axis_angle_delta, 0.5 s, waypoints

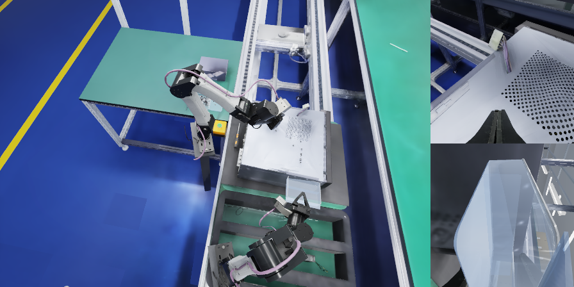R 342 -98 135, 56 82 -12, 4 12 99, 30. L 355 258 206, 86 25 -44, 28 -96 -1, 0. Camera -42 -271 1035, 8 46 -88, 99 -17 0

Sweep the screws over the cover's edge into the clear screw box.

right position: 0.1 0.3 0.1; rotation: 0.44 -0.80 0.40 0.4; gripper: 0.0
left position: 0.7 -1.6 -3.9; rotation: 0.57 0.82 -0.04 0.2
